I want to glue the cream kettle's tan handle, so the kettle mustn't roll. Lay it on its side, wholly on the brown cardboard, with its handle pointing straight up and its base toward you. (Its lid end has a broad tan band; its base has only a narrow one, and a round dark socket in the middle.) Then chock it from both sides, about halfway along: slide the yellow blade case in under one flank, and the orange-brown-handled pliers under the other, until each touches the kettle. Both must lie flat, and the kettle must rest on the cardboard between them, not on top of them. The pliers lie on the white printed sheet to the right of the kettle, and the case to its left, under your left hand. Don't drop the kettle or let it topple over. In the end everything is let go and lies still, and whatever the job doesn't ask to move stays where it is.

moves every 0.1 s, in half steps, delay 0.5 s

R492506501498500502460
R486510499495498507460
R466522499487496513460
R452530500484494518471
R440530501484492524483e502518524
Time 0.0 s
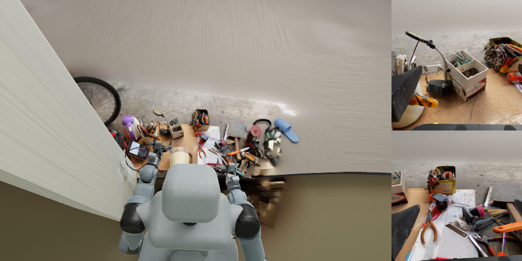C558 R554793384490527596599501510102e576766222 L451788418521524595598501479102e424785258

R440534501482492524492e507518530
R460530502485494513500
R460532504485494513500
R450542501482494520500
R462532501487496515500e518510526
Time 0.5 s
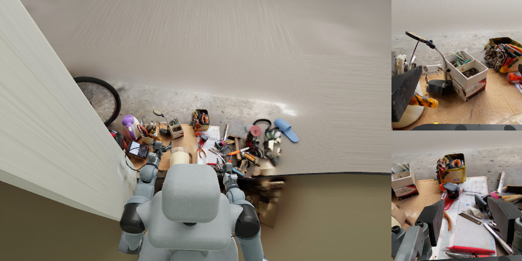C558 R546799384483535592598513513048e575769225 L451788418521524595598501479102e424785258

R464534501485496515500e529508532
R454548500482492518500
R464538501485494513500
R468540503485496515500e519510532
R458550504482494520500e528512544
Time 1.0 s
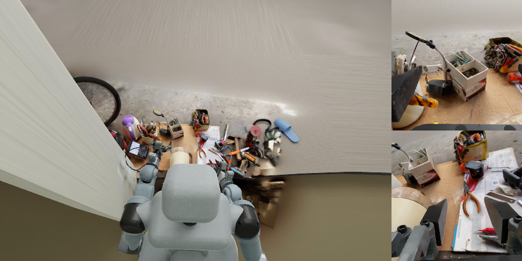C558 R534807383472544585594532515044e574773231 L451788418521524595598501479102e424785258

R470546503485494511500
R472546503485494513500
R462556503482494520500e522510544
R472550503485496515500e536504543
R476554502485494511500
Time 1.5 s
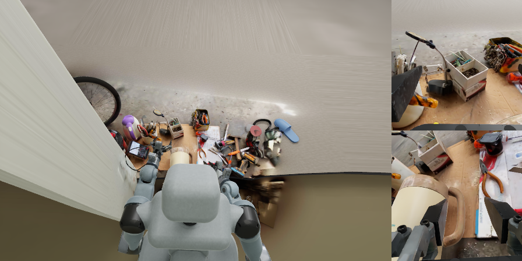C558 R523816383460550577586549514044e578776238 L451788418521524595598501479102e424785258

R470556503483494516500
R474554504485496515500e522504546
R480546504487496511500e536498545
R486540501491496507500
R486530501493496507500
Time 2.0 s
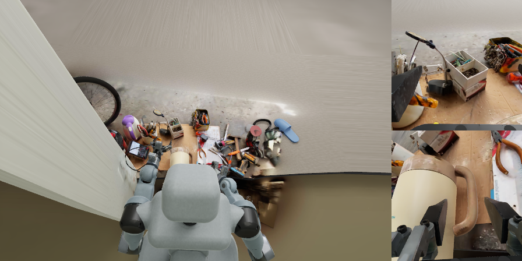C558 R514827384448553567577563510044e583778248 L451788418521524595598501479102e424785258

R490526499492498505500e527494532
R492520503494498505500e535490535
R496522500496496502500
R494520501494498503500
R496518500494500503500e520494524
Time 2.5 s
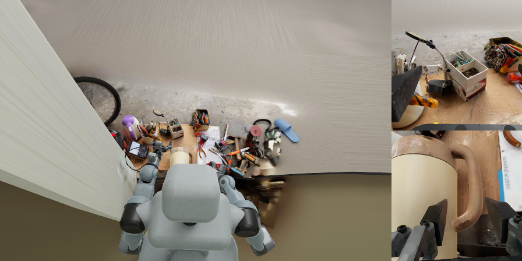C558 R508837384439553559569572506044e586779257 L451788418521524595598501479102e424785258

R492516501496500504500e525490528
R500518500
R500510500
R504504502
R504504500
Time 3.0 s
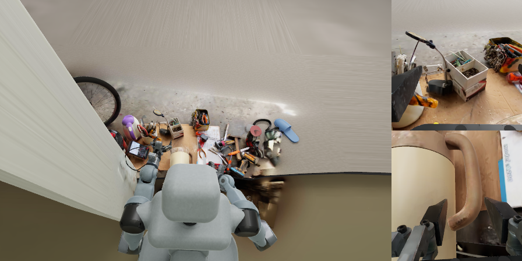C558 R505841384435553555565576504044e590779262 L451788418521524595598501479102e424785258

R504504500
R502504500
hold
hold
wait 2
R497504506
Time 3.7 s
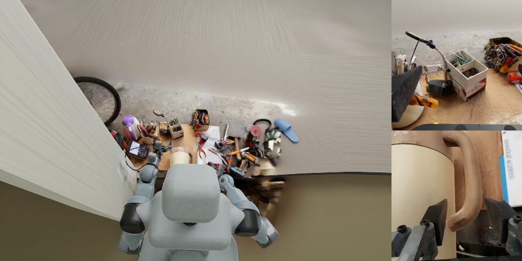C558 R504843384435552555564577503044e593778265 L451788418521524595598501479102e424785258

R491510509
R483516514
R479520516e499504534
R480522520e502502540
R482524518
R481520514
R483514512
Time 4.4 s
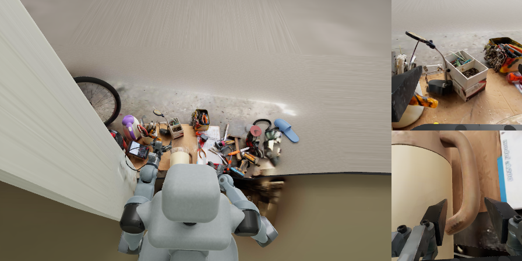C558 R504845385435553555564576503044e592778267 L451788418521524595598501479102e424785258

R487498507498498504500
R486484503499498506500e509496515
R484476503499498508500e513494515
R480470502499498510500
R474462502499498514500
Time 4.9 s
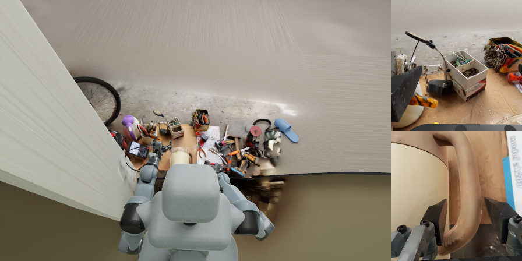C558 R499850390435553555564576503044e590780273 L451788418521524595598501479102e424785258

R470458503500496518500
R464456505502496520500
R468460505500498518500e506496518
R474468502497498516500e510494517
R476468500499496514500
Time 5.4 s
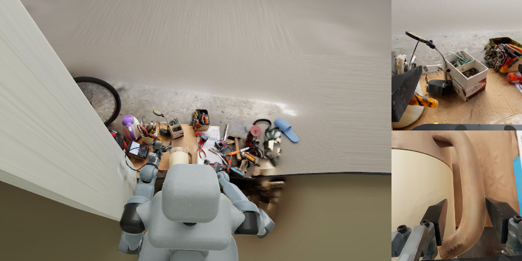C558 R497847390432550553560580501044e591779276 L451788418521524595598501479102e424785258

R472468499499498516500
R468466499500498518500
R468466497498498518500e499500514
R468468499497498516500e502498518
R464468497499496516500
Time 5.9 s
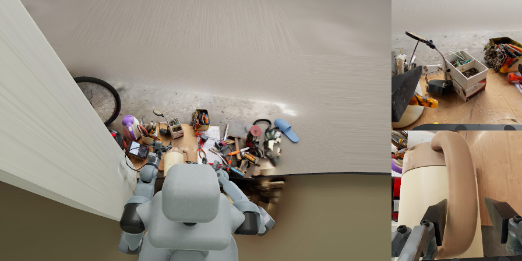C558 R489837391423538551545589502044e592779279 L451788418521524595598501479102e424785258

R460468498499496516500
R463474495499498512500
R470480497499498510500
R482488498499498506500e503498512
R494496499e509496511
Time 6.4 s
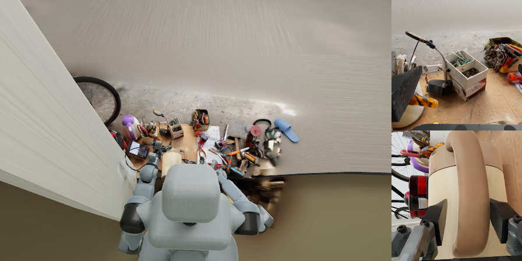C558 R481828391417526549531595501044e591780281 L451788418521524595598501479102e424785258

hold
hold
hold
hold
R498500500500500500460
